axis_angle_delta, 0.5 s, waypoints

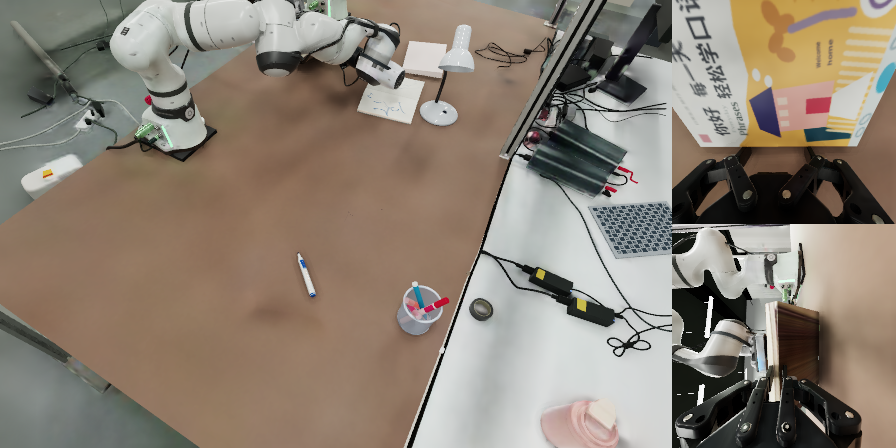R 216 96 120, -94 32 -7, 6 -3 -100, 19. L 74 144 2, 36 -13 -92, -34 -94 0, 88. Camera 861 -1163 862, -24 54 -80, 88 47 6

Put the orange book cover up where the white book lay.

right position: -0.5 -0.1 0.1; rotation: 0.42 0.90 0.12 4.7; gripper: 1.9
left position: 0.9 -0.6 1.1; rotation: -0.41 -0.88 0.24 2.4; gripper: 8.9
